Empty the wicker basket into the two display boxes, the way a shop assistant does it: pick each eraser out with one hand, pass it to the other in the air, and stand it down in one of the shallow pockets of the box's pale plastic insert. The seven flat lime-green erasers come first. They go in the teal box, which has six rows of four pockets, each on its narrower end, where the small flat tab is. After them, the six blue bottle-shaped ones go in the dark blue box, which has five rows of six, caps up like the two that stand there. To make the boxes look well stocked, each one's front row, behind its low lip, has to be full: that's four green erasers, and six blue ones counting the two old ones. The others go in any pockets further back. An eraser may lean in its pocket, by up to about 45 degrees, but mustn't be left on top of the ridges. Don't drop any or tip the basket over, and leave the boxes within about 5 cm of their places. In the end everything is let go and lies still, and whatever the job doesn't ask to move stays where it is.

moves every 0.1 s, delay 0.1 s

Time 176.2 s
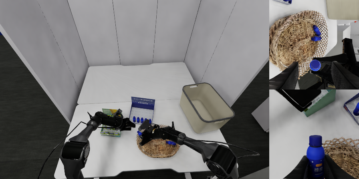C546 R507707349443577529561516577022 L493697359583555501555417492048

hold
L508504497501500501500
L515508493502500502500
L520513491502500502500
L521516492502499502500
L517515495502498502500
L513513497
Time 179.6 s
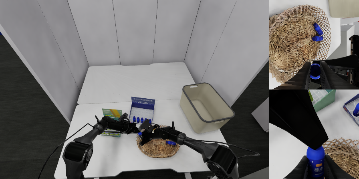C546 R507707349443576530561516577022 L502702355582557503557419489014

L500501500499500500487
R500501500500500500517 L500501500
R500501500500500500517 L501500499
R500501500500500500514 L501501499
L500501500
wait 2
R506493496 L493495506
R512486493 L487490512
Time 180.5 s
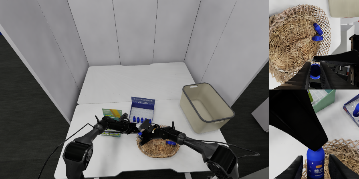C546 R507706350442576530561516577037 L502702355582557503557419489014

R530486492499501496500 L482487522501500508490
R547493493498502491500 L479488528502501517490
R565508497496504485500 L484496529504498529490
R574519500494505480500 L488505528506494537490
R578526503492506478500 L492511528510488540490
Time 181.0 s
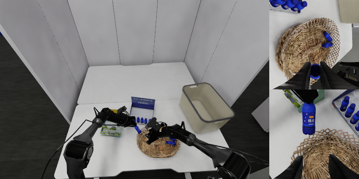C546 R520701349448579532564511576037 L497698365569572506572432486014

R579528504491507476500 L493512532514484540490
R579529504490508476500 L492510537520480536490
R579529503490509475500 L492508539523479532490
R570530503489508478492 L493506540527480526490
R562533502489507480492 L495504541530482522490
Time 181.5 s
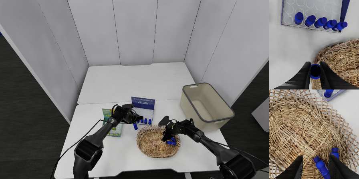C546 R550709353477593529573497568036 L495704375520593531598481494014

R541533501491505486495 L492503545528486516490
R525531501494503491500 L490506547525490512490
R513525499496502495500 L486510546516495507490
R508520499497501497500 L484511545510497503490
R506513498498501498500 L485511539506499500490
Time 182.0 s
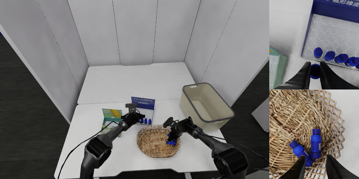C546 R562718355491597522575492566030 L492710390495582558600502506014

R505509498 L487512533505499499490
R505507497 L491512524504501500490
R505507496498501498500 L494512518504501500490
R505507496498501498500 L497507514503501500490
R505507496498501498500 L498503512503500499490
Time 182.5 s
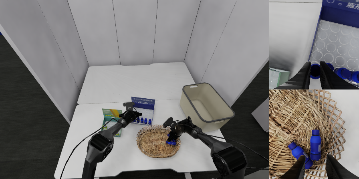C546 R562720356491597522575491565030 L487718398494581559600502507014

R505507496498501498500 L498499509503500499490
R505507496498501498500 L498495508503500499490
R505505497 L499493508503500499490
R504504497 L498493507503500499490
R503504497 L498493507503500499490
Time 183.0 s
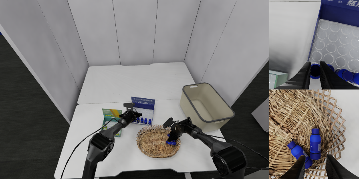C546 R562720355492597522575491565030 L488720399495581559600502506014

R503504497 L498494507503500499490
R503504498 L498494506503500500490
R503504498 L498494506
R503503498 L498494506
R503503498 L498494505
